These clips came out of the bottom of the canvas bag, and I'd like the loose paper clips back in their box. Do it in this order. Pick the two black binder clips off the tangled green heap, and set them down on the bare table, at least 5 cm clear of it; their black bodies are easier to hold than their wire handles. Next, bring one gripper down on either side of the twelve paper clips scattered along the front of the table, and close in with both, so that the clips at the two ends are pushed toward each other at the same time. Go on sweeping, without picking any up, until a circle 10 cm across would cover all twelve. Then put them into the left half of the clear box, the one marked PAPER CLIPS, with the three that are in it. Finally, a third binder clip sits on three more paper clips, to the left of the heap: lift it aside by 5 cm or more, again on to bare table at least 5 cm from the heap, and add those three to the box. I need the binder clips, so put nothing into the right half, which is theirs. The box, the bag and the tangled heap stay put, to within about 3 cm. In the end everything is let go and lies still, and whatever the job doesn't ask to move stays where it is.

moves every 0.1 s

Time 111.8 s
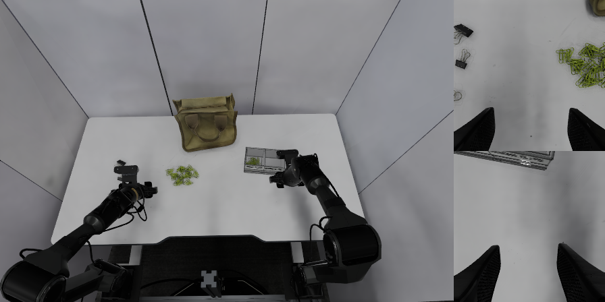C559 R552722346496597523600502509053 L422719346496583556600501506059

R511494488504497499512
R505495495503499499500
R503497499
R502497501
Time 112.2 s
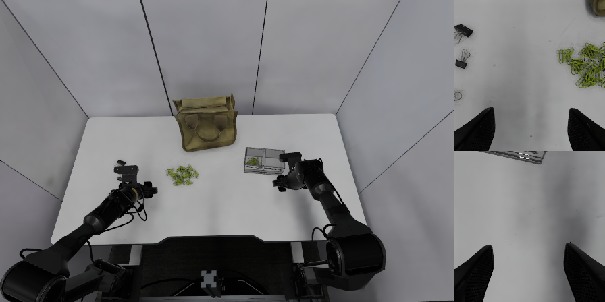C559 R554721344496597525599501510059 L422719346496583556600501506059

R501498500
R502497500
R502498500
hold
hold
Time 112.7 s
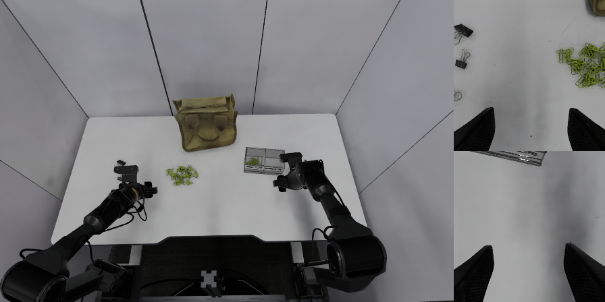C559 R554721344496596526599501510059 L422719346496583556600501506059

hold
hold
hold
hold
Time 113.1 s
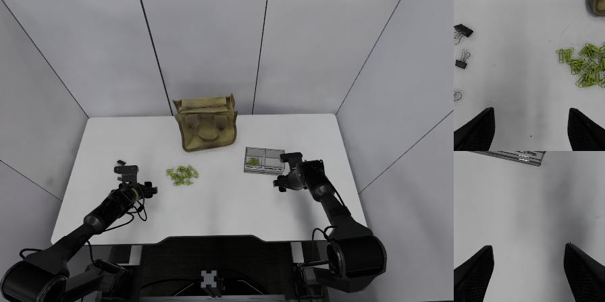C559 R554721344496596526599501510059 L422719346496583556600501506059

hold
hold
hold
hold
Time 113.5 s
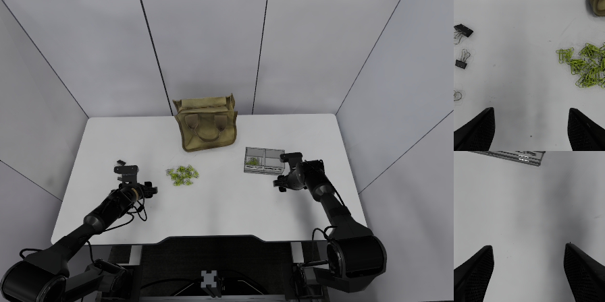C559 R554721344496596526599501510059 L422719346496583556600501506059

hold
hold
hold
hold
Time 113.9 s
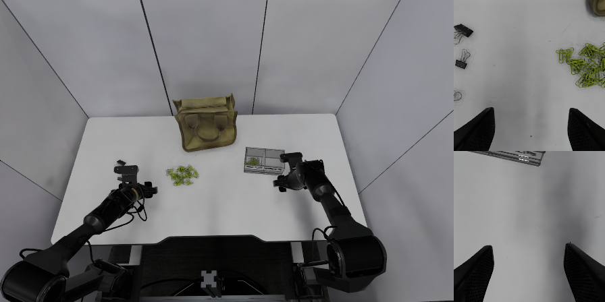C559 R554721344496596526599501510059 L422719346496583556600501506059

done
